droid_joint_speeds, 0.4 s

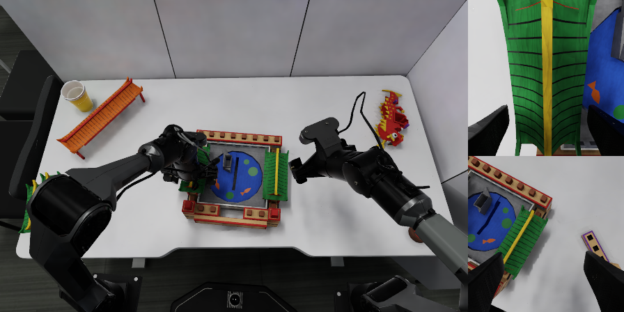R joints 28 76 -52 -3 39 3, 298 -166 204, 48 22 -85, 42 -91 0, 85. L joints -33 108 -66 1 51 -28, 293 125 68, 0 0 -100, -9 -100 0, 85. Camera 2 -5 852, 42 2 -91, 1 -100 -2

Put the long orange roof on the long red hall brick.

[0.00, 0.00, 0.00, 0.00, 0.00, 0.00, 0.14, 0.14, -0.21, -0.27, -0.06, 0.35, -0.19, 0.14]
